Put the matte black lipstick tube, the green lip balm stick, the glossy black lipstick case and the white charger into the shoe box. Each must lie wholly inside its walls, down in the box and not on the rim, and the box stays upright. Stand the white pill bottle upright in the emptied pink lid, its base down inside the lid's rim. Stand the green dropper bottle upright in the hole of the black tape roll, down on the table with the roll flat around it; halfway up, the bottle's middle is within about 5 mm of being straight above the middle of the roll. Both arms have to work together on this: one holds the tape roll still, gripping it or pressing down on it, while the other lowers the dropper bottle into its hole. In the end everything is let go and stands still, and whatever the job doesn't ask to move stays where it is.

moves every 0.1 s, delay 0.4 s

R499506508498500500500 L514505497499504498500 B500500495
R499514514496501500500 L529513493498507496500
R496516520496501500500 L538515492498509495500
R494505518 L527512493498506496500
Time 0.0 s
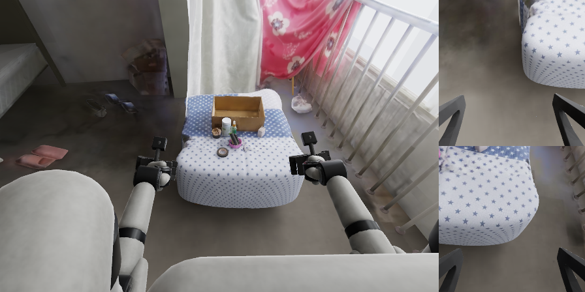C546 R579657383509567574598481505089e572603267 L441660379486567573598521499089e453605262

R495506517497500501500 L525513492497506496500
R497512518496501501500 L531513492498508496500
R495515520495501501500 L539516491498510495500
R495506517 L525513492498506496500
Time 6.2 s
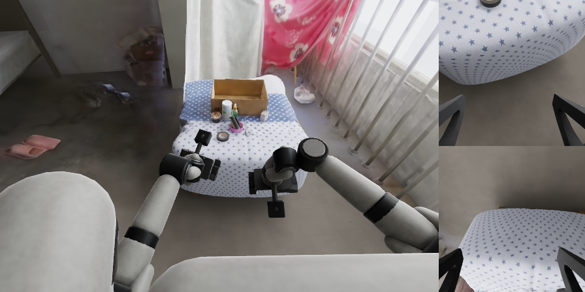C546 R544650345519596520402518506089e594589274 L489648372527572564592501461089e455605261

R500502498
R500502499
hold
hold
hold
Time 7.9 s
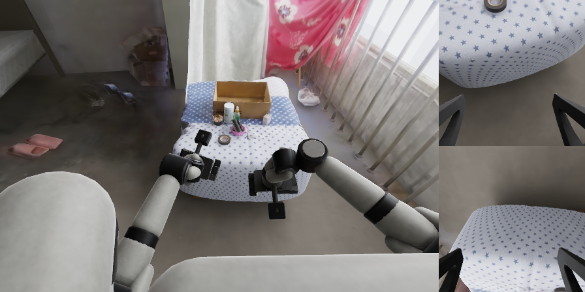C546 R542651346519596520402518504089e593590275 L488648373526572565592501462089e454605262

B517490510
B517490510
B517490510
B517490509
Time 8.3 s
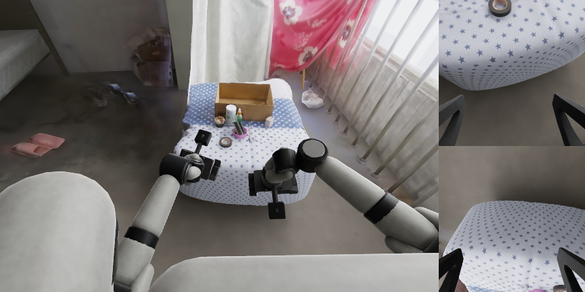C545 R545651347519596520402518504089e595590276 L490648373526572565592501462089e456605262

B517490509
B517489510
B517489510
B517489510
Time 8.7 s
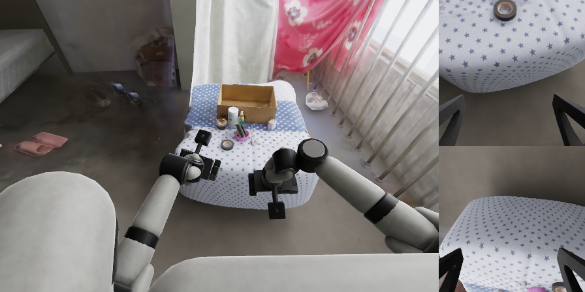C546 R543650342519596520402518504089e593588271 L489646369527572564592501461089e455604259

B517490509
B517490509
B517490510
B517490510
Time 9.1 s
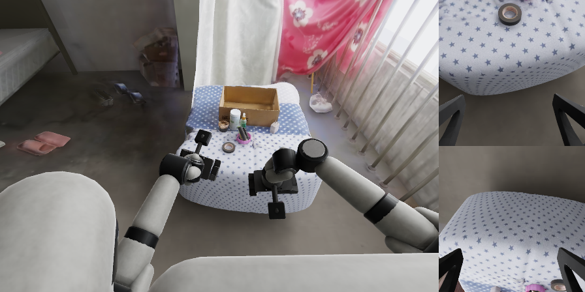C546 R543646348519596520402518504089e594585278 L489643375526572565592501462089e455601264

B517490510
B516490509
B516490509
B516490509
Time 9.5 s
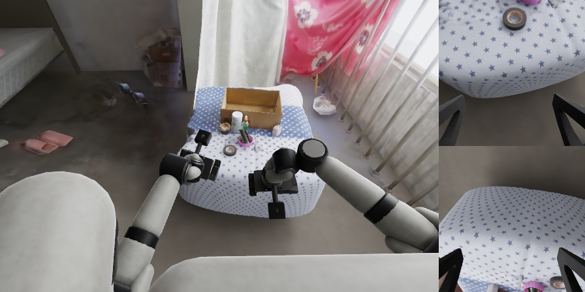C546 R541652346519596520402518504089e591590275 L487649373527572564592501461089e453606262

B517490510
B517490510
B517490510
B517490509
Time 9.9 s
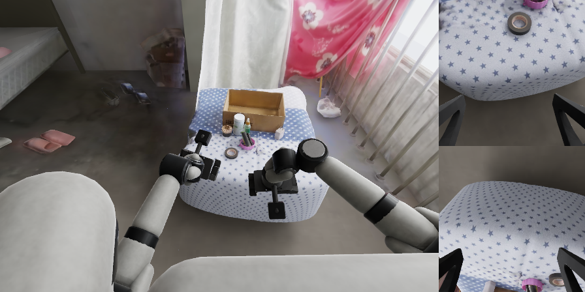C545 R548653349519596520402518503089e599591279 L494649376526572565593501462089e461607265

B517490509
B517490510
B517489510
B517489510
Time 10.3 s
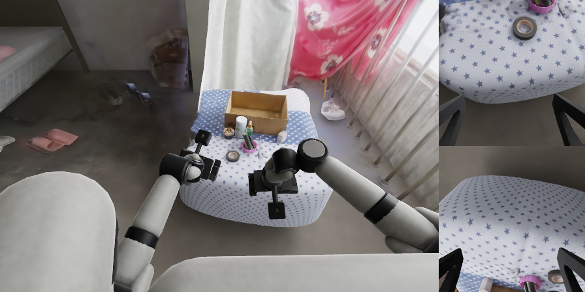C545 R544648348519596520402518504089e594586278 L489645375526572565592501462089e456602264

B517489509
B517490509
B517490509
B517490510
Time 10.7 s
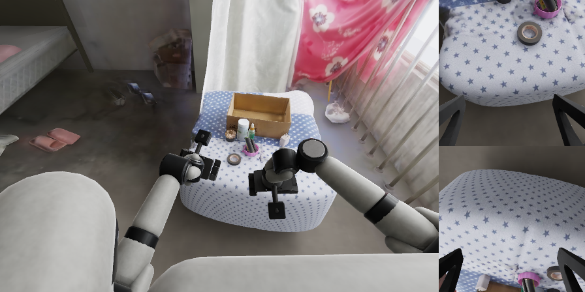C546 R541651345519596520402518504089e591589275 L487647372526572564592501462089e453605262

B516490510
B516490510
B516490510
B517490509
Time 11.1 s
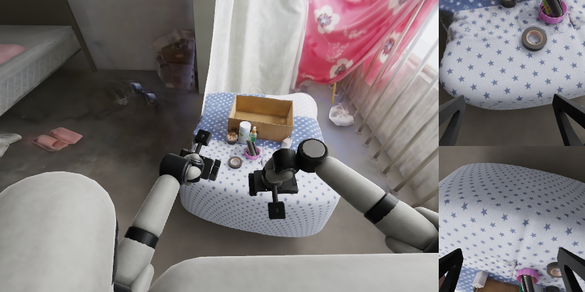C546 R541652344519596520402518505089e590591273 L487649372527572564592501461089e452606261

B517490509
B517489509
B517489510
B517489510
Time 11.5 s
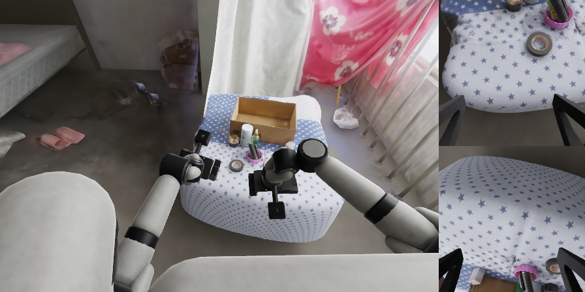C545 R541653345519596520402518503089e592591275 L486650372526572565593501463089e454607261

B517490510
B517490510
B517490509
B516490509
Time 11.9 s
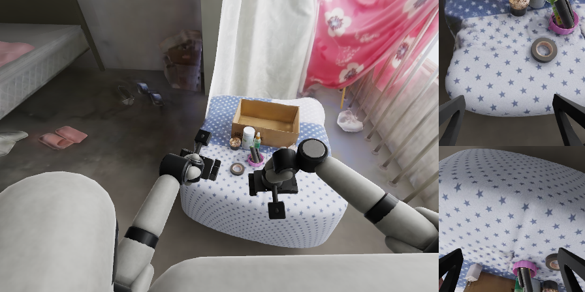C545 R542650350519596520402518503089e593588280 L488647376526572565593501463089e455604265

B516490510
B516490510
B517490510
B517490509
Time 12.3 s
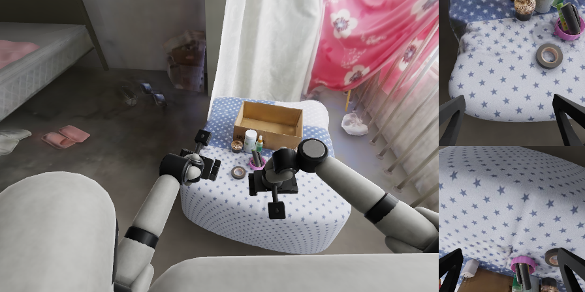C545 R541649342519596520402518504089e591587272 L486646369526572564592501461089e452603258

B517489509
B517489509
B517489510
B517490510
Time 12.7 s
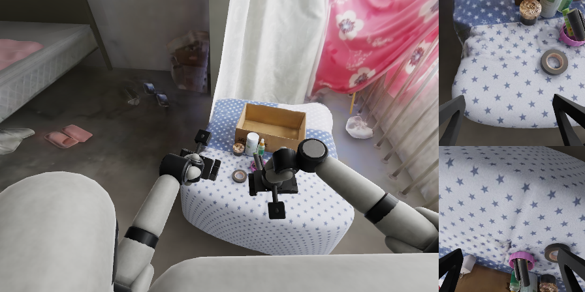C546 R542650349519596520402518504089e593588278 L488647376526572565592501462089e454604265

B517490510
B516490510
B516490509
B516490509
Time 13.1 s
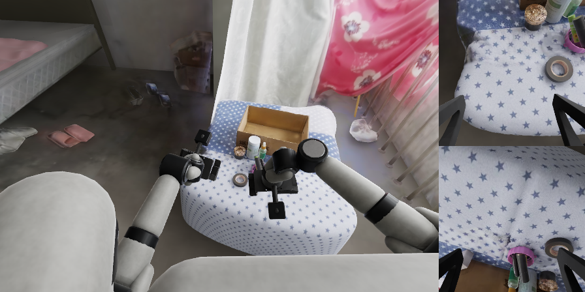C546 R544650345519596520402518503089e595588275 L490647372526572565593501462089e456604260

B516490509
B517490510
B517489510
B517489510
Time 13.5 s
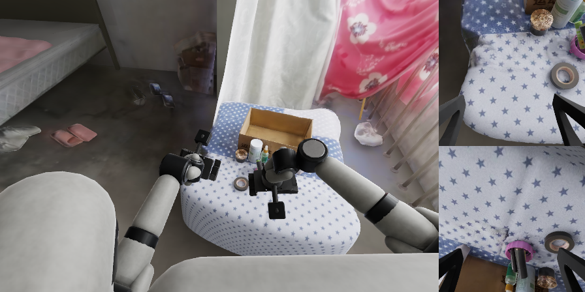C546 R543650345519596520402518503089e594589275 L489647372526572565593501462089e456604261

B517489509
B517490509
B516490510
B516490510
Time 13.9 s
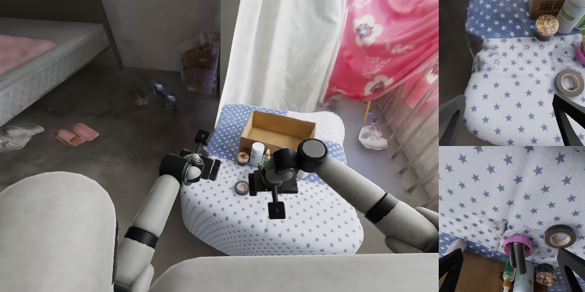C545 R544650351519596520402518504089e595588280 L490646378526572565592501462089e456604267

B516490510
B516490510
B517490509
B517490509
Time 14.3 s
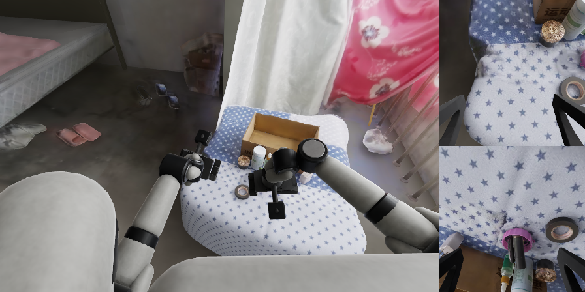C546 R545650348519596520402518503089e595589278 L490647375526572565593501462089e457604263

B517489509
B517489510
B516489510
B516490510
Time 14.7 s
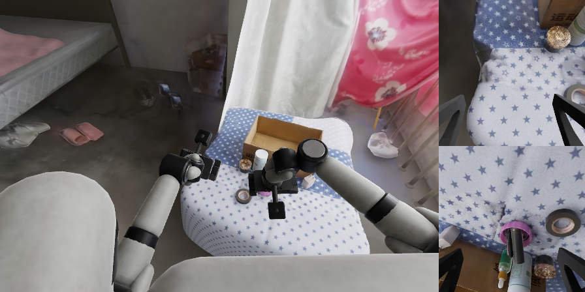C545 R542648348519596520402518505089e592587277 L488645375527572564592501461089e454602264

B516490509
B512492506
B508494503
B504497502
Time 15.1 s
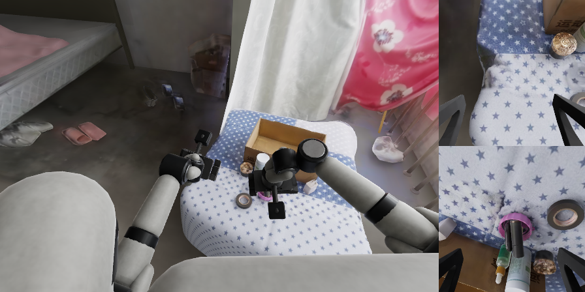C546 R542646348519596520402518504089e593585277 L488643375527572564592501461089e454600264

hold
hold
hold
hold
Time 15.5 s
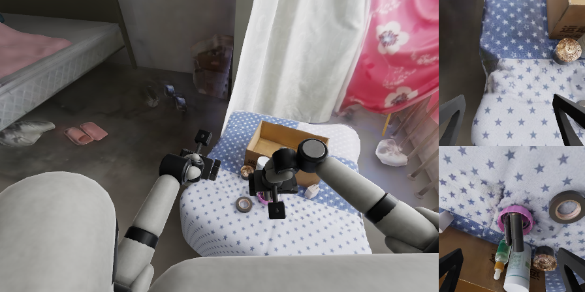C545 R542650347519596520402518504089e592589276 L488647374527572564592501461089e454604263

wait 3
B500504500
B500508500
B500513500
B500516500
B499518500
B499519500
B499519500
B499519500
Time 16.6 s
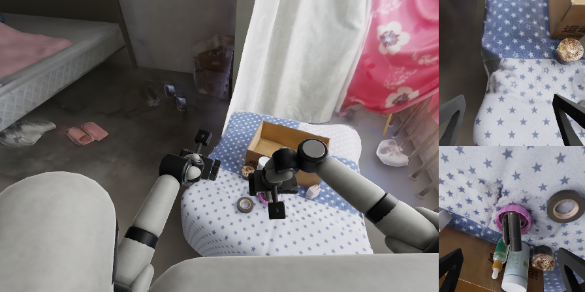C545 R542651344519596520402518505089e592590273 L488648372527572564592501461089e453605261

B499519501
B499519500
B499519500
B499519500
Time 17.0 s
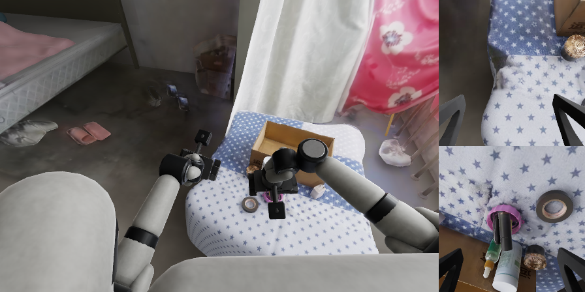C545 R541651345519596520402518505089e591589274 L487648373527572564592501461089e453605262

B499519500
B499519500
B499519500
B499519500
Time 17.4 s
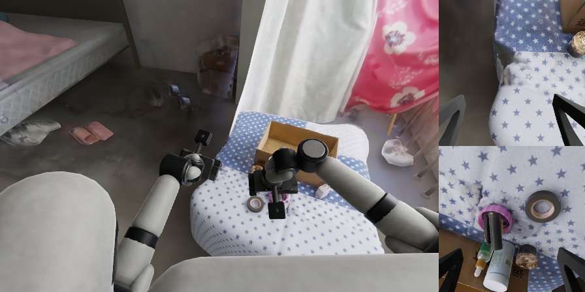C545 R541651348519596520402518505089e591589277 L487648375527572564592501461089e453605265

B499519500
B500519500
B500519500
B500519500
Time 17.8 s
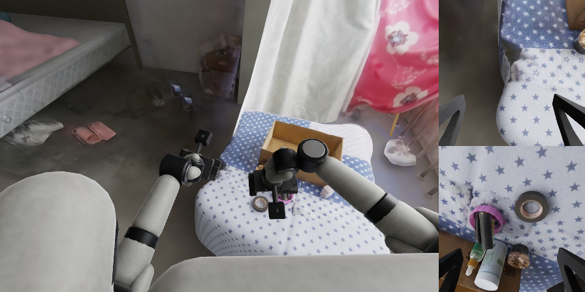C545 R542644346519596520402518505089e592582275 L488641373527572564592501461089e453598263

B504515500
B509511501
B514507500
B517505500
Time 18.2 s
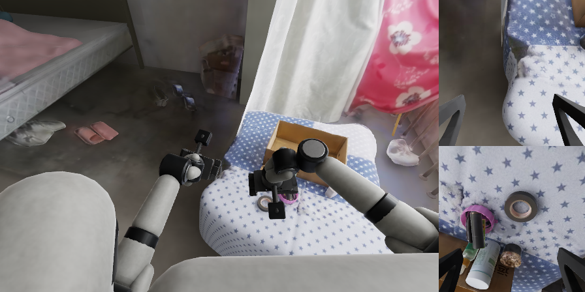C545 R543650344519596520402518505089e593588273 L489647371527572564592501461089e455604261

B519504500
B519504500
B514503500
B509502500
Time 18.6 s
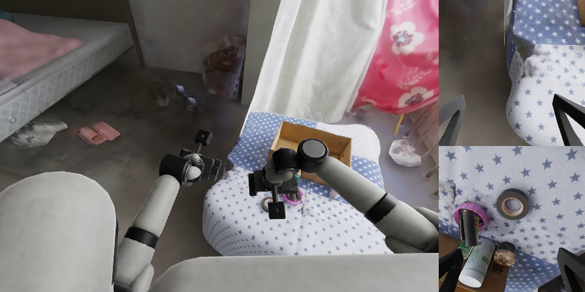C545 R538648345519596520402518504089e588586274 L484644372527572564592501461089e449602261

B505501500
hold
hold
hold
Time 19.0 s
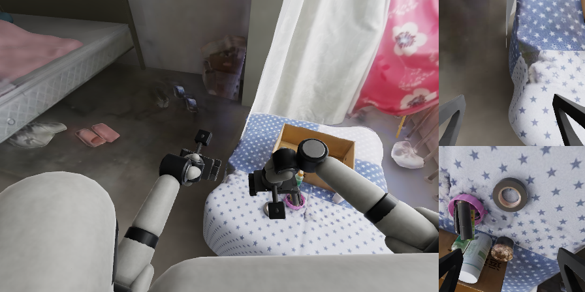C546 R545651343519596520402518505089e595589272 L491648370527572564592501461089e456605259

B502503494
B502505489
B503507484
B503508482
B503508481
B503508481
B503509481
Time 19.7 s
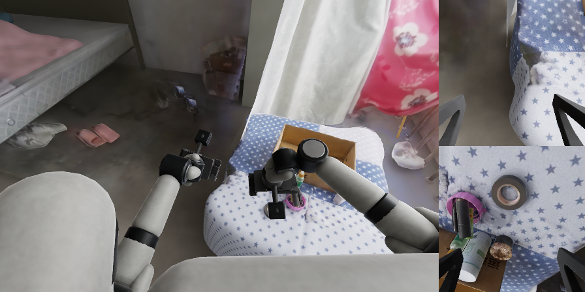C546 R547652344519596520402518506089e596590272 L493649372528572564592501460089e457606262

B502509481
B502509481
B502509481
B502509482
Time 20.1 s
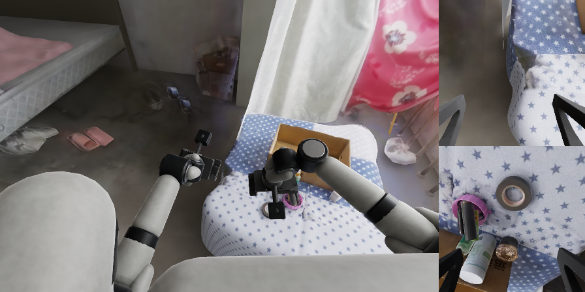C545 R543648345519596520402518506089e592586273 L490644373528572564591501460089e453602263

B502509482
B502509482
B502509481
B502509481
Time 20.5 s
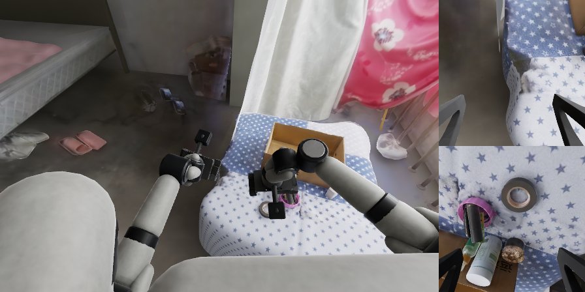C546 R543648344519596520402518506089e592586273 L489644372527572564592501460089e454602261

B502509481
B502509481
B501509481
B501509481
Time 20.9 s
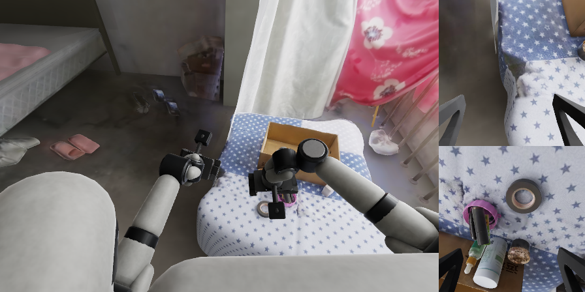C546 R545651345519596520402518504089e596590274 L491648372526572565592501462089e457605261

B501509482
B502509482
B502509482
B502509481
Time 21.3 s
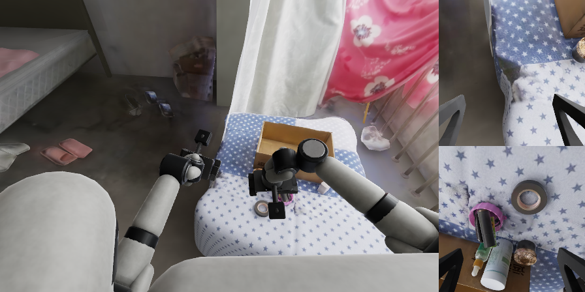C545 R544649346519596520402518506089e593587274 L490646373527572564592501460089e455603263

B502508481
B502508481
B502508481
B502509481
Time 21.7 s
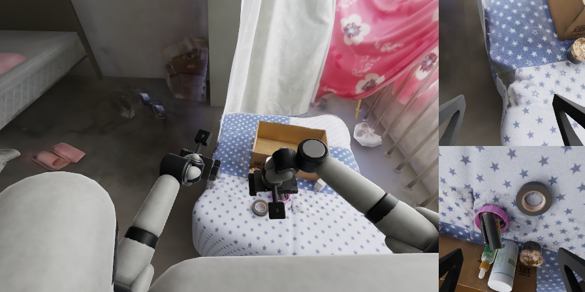C545 R544649346519596520402518505089e593587275 L490645374527572564592501460089e455603263

B503509481
B503509481
B503509482
B503509482
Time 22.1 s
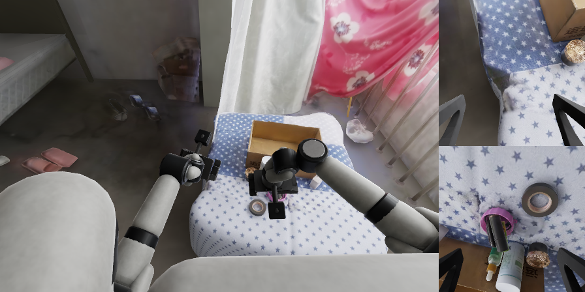C546 R543652345519596520402518506089e593590274 L490649373527572564592501460089e454606263

B503509481
B503509481
B503508481
B503508481
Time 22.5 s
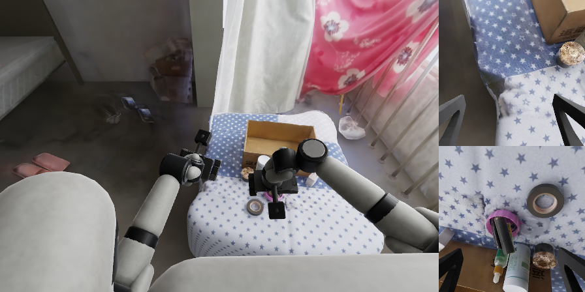C546 R541654343519596520402518505089e591592272 L487651370527572564592501461089e452608259

B503508482
B503509482
B503509482
B503509481
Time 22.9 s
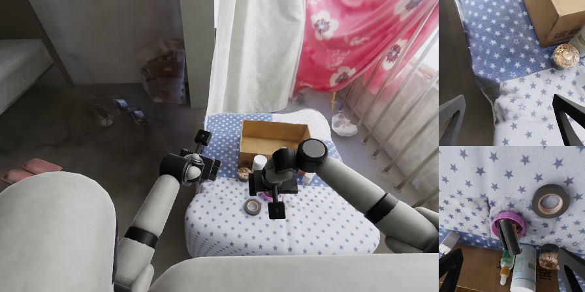C546 R543651344520596519402518508089e590590271 L490648373529572563591501458089e451605263

B503509481
B503509481
B503509481
B507508487
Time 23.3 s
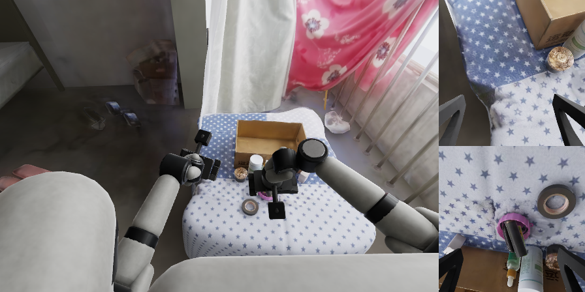C545 R543653345519596520402518506089e592591273 L490650373528572564592501460089e453607263

B511507493
B515506497
B517506499
B518506500
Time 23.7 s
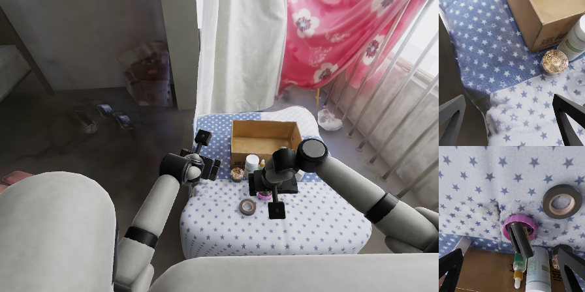C545 R545649346519596520402518505089e595588275 L491646373527572564592501461089e456603263

B518506500
B519506500
B519506500
B519506500
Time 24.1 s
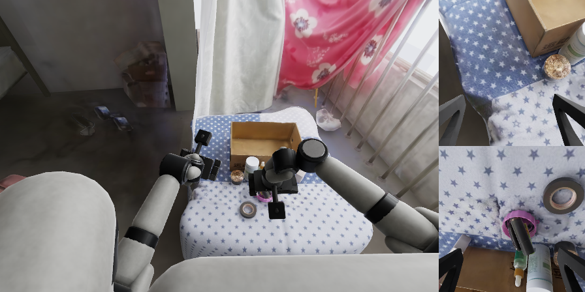C546 R543652346519596520402518504089e593590275 L488649373527572564592501461089e454606262

B519506500
B518506499
B518506500
B513505500
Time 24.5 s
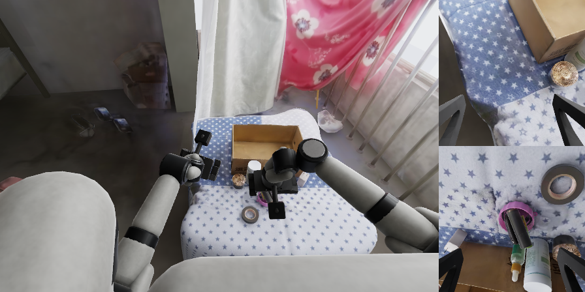C545 R542649347519596520402518504089e592587276 L488646374527572564592501461089e454603264

B509503500
B505502500
hold
hold
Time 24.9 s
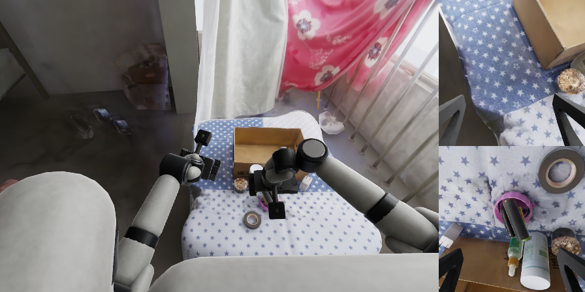C546 R540652345519596520402518505089e589590273 L486649373527572564592501461089e451606262

hold
L497509513496498501500
L494516525491495502500
L496511521493496501500
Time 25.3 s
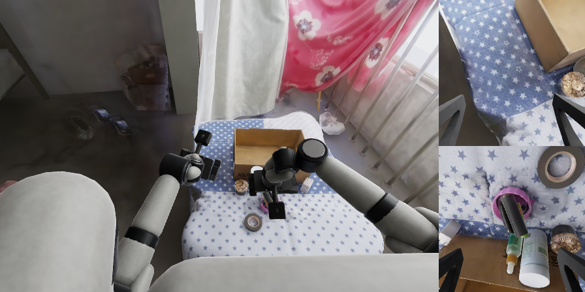C546 R543652345519596520402518505089e592590274 L489649372527572564592501461089e455605263

L497506523495496502500
L493513528492494503500
L495511521493495502500
L498505523494496501500
L496512526491495502500
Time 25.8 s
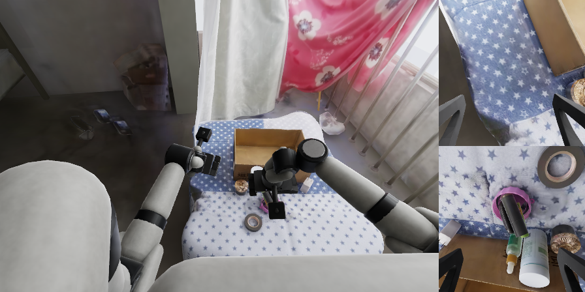C546 R543652345519596520402518505089e592590274 L488654379523578558594499465089e459602273

L494516529489494503500
L500507529493496501500
L505502526495497500500
L507498515497499500500
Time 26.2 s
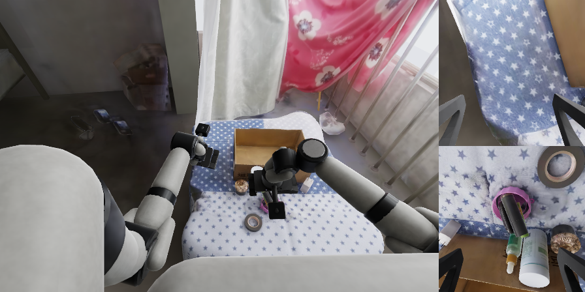C546 R543652345519596520402518505089e592590274 L483662387515587548596498474089e466593286

R501503500 L513499511499501500500
R502502500 L512502509499501499500
L502509506496499500500e513518504
L496511506498498500500e513519504
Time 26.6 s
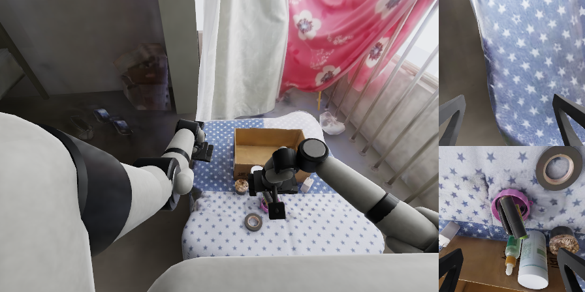C545 R545647351518596519402518503089e597587281 L481659402508591541598500481089e478573309

L500507508498499500500
L509505508
R500496500 L507505509498500500500
R500498498 L501506507
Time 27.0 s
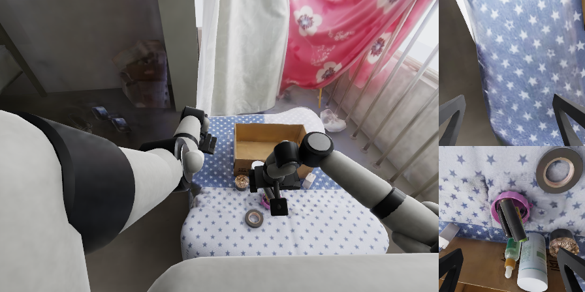C545 R541645349519596519402518503089e595588281 L478658402507592538598499482089e478571311

R501498499 L500507506
R501498499 L500507507498499500500
R500497498 L500507505
R501497498 L501507505
